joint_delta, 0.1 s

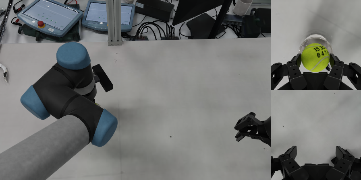R joints -204 -116 117 -90 -91 18, 326 -333 300, -3 0 -100, -66 -75 2, 85. L joints -216 -71 103 -122 -90 26, 541 110 119, 0 0 -100, -88 -48 0, 61. Camera 188 -11 823, 51 -5 -86, -5 -100 3

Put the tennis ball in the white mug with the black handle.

L500515512475499500460
